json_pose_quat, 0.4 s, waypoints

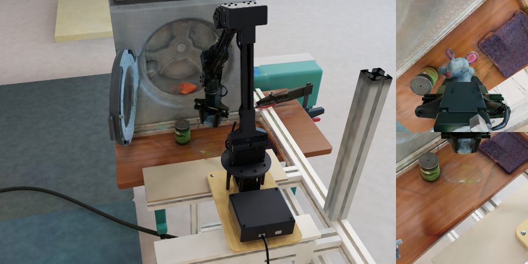R 261 16 83, 0 2 -100, -61 -79 -1, 27. Camera -591 216 716, 78 -15 -61, -20 -98 -1
{"arm": {"position": [0.261, 0.016, 0.083], "rotation": [0.007, -0.947, 0.322, 0.003], "gripper": 0.027}}

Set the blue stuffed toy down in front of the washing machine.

{"arm": {"position": [0.241, 0.104, 0.082], "rotation": [0.101, -0.967, 0.191, -0.133], "gripper": 0.021}}
